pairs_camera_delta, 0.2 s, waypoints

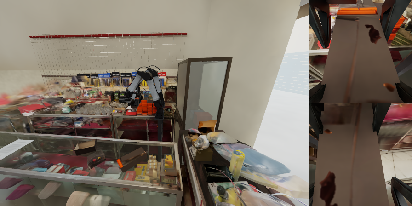R -223 -19 1290, -8 93 -35, -98 -1 18, 91. L -223 9 1228, 15 19 97, 99 0 -15, 66. Camera 671, -1 -95 -31

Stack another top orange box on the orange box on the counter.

R: position x=+2 y=-14 z=+7 rotation rx=+1.3 ry=-1.3 rz=+0.4 grip=+1 | L: position x=-8 y=+4 z=-14 rotation rx=-0.4 ry=-0.8 rz=+0.4 grip=-11
